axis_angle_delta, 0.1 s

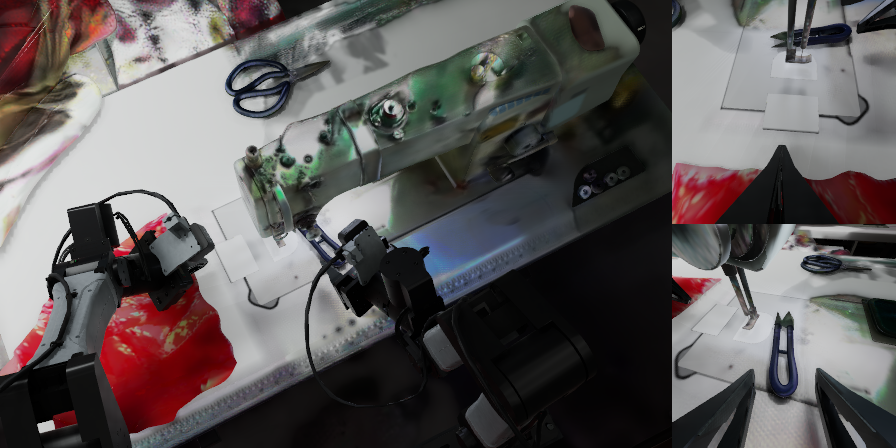R 333 -167 38, 83 26 -49, 29 -96 -1, 58. L 418 34 31, 8 -68 -73, -99 -13 1, 0. Camera 35 -14 1053, 32 -15 -93, -43 -90 0

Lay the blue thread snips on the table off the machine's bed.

right position: 0.0 0.0 0.0; gripper: 5.7
left position: -0.3 -0.3 -0.1; rotation: -0.59 0.76 -0.29 1.4
